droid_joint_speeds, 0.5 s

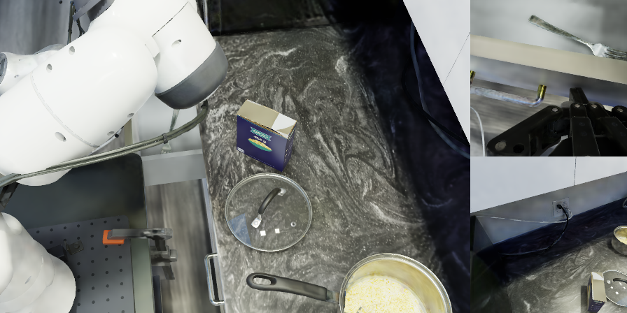R joints 19 65 49 -136 -126 111 -25, 148 435 -83, 51 18 -84, 18 -98 -10, 0. Camera 286 -337 943, 9 52 -85, 98 -18 0

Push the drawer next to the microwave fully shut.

[-0.17, -0.11, -0.15, 0.17, -0.08, 0.34, -0.18, 1.00]
